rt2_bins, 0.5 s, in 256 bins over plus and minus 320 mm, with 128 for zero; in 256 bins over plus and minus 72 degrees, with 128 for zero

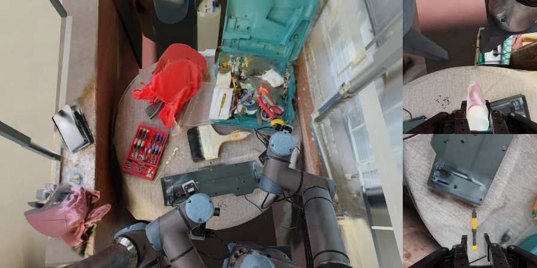R 444 -261 80, 11 -20 -97, 85 53 -1, 28. L 229 59 136, 0 0 -100, 14 99 0, 30. Camera 206 60 1223, 28 -2 -96, -5 -100 1

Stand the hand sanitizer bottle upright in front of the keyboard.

0 128 128 128 128 128 128 172 128 128 128 128 128 128 92
